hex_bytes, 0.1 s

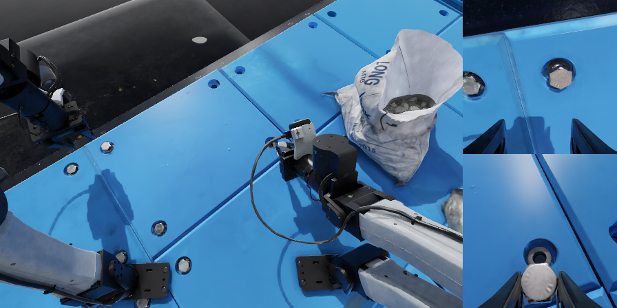R 148 503 237, -30 59 75, 93 0 37, 27. L -374 479 246, 0 100 -1, 86 0 51, 47. Camera 566, 2 92 40, 100 -2 0

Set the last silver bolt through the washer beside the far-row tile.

7F5803812800800800D96800800800800800800823
